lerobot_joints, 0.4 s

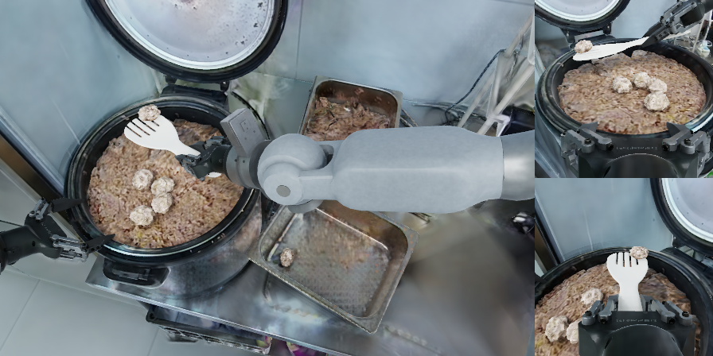R joints -131 -72 95 104 131 -9 24, 529 185 330, 51 65 -56, 73 -67 -11, 33. L joints 151 -21 -111 -113 -62 25 46, 418 344 282, 58 -58 -56, -71 -71 0, 102. Camera 95 34 951, 51 -1 -86, -2 -100 0
{"right_j1.pos": -131.2, "right_j2.pos": -72.5, "right_j3.pos": 94.8, "right_j4.pos": 103.8, "right_j5.pos": 130.7, "right_j6.pos": -8.8, "right_j7.pos": 24.3, "right_grip.pos": 33, "left_j1.pos": 151.0, "left_j2.pos": -21.2, "left_j3.pos": -111.0, "left_j4.pos": -113.3, "left_j5.pos": -61.9, "left_j6.pos": 25.0, "left_j7.pos": 45.7, "left_grip.pos": 100}

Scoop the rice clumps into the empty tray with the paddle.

{"right_j1.pos": -132.0, "right_j2.pos": -71.3, "right_j3.pos": 95.9, "right_j4.pos": 104.4, "right_j5.pos": 129.3, "right_j6.pos": -9.6, "right_j7.pos": 24.3, "right_grip.pos": 0, "left_j1.pos": 151.1, "left_j2.pos": -21.2, "left_j3.pos": -111.1, "left_j4.pos": -113.2, "left_j5.pos": -61.9, "left_j6.pos": 25.5, "left_j7.pos": 45.8, "left_grip.pos": 100}
